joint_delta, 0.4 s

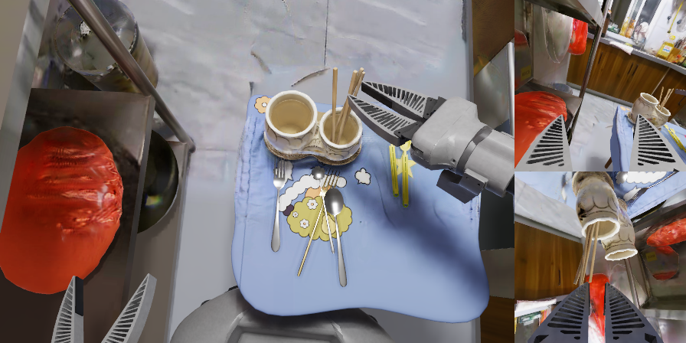R joints 48 -61 -137 -95 -87 -16 -20, 643 -90 234, 55 75 -37, -76 63 17, 25. L joints 126 -17 -9 -163 -16 23 -14, 333 257 230, 92 -1 -38, 11 -95 30, 119. Camera 374 3 857, 22 9 -97, 9 -99 -7

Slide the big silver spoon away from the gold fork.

R686385434291479705673501
